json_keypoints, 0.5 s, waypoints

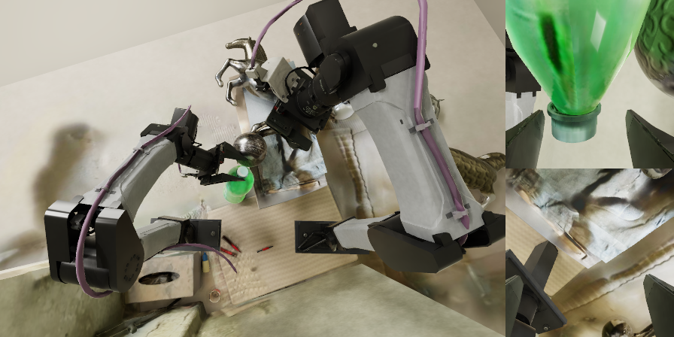R 256 -86 501, 7 30 -95, 88 -46 -8, 87. L 184 55 367, -17 -73 -66, 99 -10 -14, 58. Camera 73 10 962, 19 2 -98, 2 -100 -1
{"right": {"points": [247.4, -122.6, 615.4, 208.7, -62.0, 505.6, 302.9, -111.0, 496.9]}, "left": {"points": [204.4, 142.7, 446.2, 222.8, 51.1, 361.5, 146.1, 58.7, 372.4]}}

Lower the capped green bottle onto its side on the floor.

{"right": {"points": [249.1, -130.9, 616.1, 208.6, -67.6, 508.4, 303.6, -115.2, 497.6]}, "left": {"points": [203.3, 137.5, 449.8, 219.5, 48.9, 361.6, 143.6, 59.0, 371.3]}}
